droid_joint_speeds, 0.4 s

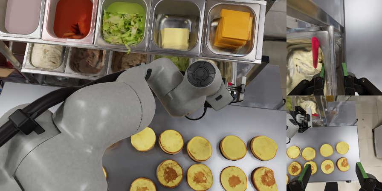R joints -4 -63 -7 -160 -4 127 -5, 351 -367 394, 49 -2 -87, -1 -100 2, 91. L joints -29 41 -13 -96 17 163 44, 588 -217 101, 32 -31 -89, -94 3 -35, 36. Camera 180 -2 926, 40 4 -92, 11 -99 0

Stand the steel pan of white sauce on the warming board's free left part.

[0.00, 0.00, 0.00, 0.00, 0.00, 0.00, 0.00, 0.00, -0.01, -0.04, 0.01, -0.05, 0.02, 0.04, -0.01, 0.60]
